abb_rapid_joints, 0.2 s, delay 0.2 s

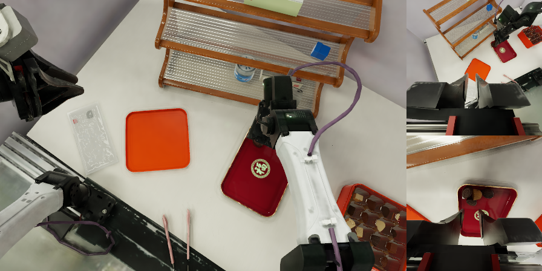R joints 35 130 111 -54 8 24, 404 -44 63, 32 5 -95, 14 -99 0, 36. L joints 15 54 88 -71 36 24, 207 283 372, 80 -36 -48, -40 -92 1, 20. Camera 150 -1 762, 24 14 -96, 53 -85 1
T_ROB_R: MoveAbsJ [35.4,130.2,110.6,-53.6,8.1,23.8], vmax, fine, tool0;
T_ROB_R: g_MoveTo 36.3;
T_ROB_L: MoveAbsJ [15.2,53.9,88.0,-71.3,36.2,23.9], vmax, fine, tool0;
T_ROB_L: g_MoveTo 20.0;

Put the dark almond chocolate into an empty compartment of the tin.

T_ROB_R: MoveAbsJ [36.2,130.0,110.1,-51.9,10.3,26.1], vmax, fine, tool0;
T_ROB_R: g_MoveTo 35.8;
T_ROB_L: g_MoveTo 19.8;
